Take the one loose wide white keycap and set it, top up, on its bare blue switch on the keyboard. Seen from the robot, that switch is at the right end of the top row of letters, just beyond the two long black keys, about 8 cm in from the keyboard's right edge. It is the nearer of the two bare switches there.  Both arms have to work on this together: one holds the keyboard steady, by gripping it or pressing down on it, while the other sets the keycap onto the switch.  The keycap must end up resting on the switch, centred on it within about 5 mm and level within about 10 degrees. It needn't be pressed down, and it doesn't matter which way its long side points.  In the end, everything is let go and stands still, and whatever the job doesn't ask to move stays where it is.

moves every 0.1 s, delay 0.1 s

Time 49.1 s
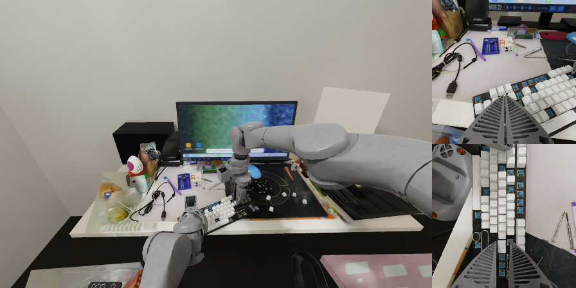C530 R524664394499600499456500590026e561558319 L477666375493569572599500510000e452617240 E500530

R509471498 L498474497
R513466495 L496466495e501500505
R520468492 L494468491e499500502
R522472490 L490472490
R516483494 L493484493
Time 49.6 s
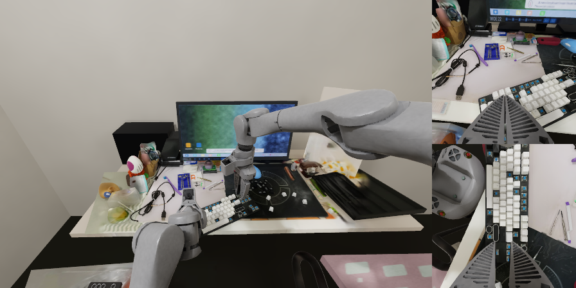C530 R529651390499600499456500590028e573546321 L476653371493569572600500510000e453617241 E500530

R508493500 L497494497
R503499500 L498498500
R502500499 L498498500
R502500499 L498498501
R502501499 L498498501
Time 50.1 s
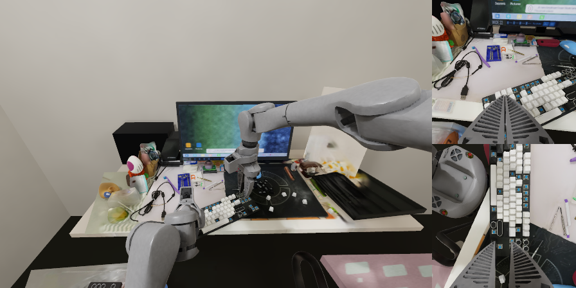C530 R531649390500600500456500590028e578542321 L476651370493569572600500510000e454617241 E500530

L498498500
L499498500
hold
hold
hold
